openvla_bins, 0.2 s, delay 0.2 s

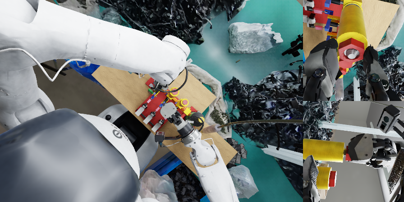R 51 14 644, -64 -77 5, -12 4 -99, 99. L 52 -85 646, 4 6 100, 51 -86 3, 32. Camera 985, 0 -8 -100

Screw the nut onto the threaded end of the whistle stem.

128 128 128 128 128 128 213 129 128 128 130 131 174 0
